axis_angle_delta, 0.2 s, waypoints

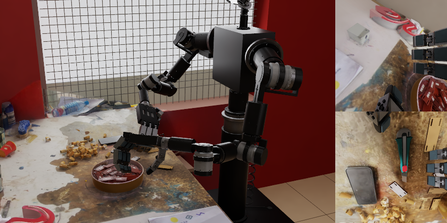R 401 -153 40, 29 -41 -87, -71 -70 9, 114, tips -113 -41 144, -160 -170 125, -135 -194 130, -108 -212 122. L 580 375 150, 25 32 -92, 96 -21 19, 58, tips -112 60 135, -120 128 137, -94 145 136, -70 163 128. Camera 938 1678 887, -32 -88 -34, -94 34 0

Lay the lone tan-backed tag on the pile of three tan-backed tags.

right position: -1.4 -0.1 -0.1; rotation: -0.09 0.03 1.00 1.5; thumb: 0.1 -0.1 0.0; index: 0.1 0.1 0.0; middle: 0.0 0.0 0.0; ring: 0.0 0.0 0.0
left position: 0.0 0.0 0.0; rotation: -0.36 0.87 -0.33 0.4; gripper: 5.7; thumb: -0.1 0.1 -0.1; index: 0.0 0.0 0.0; middle: 0.0 0.0 0.0
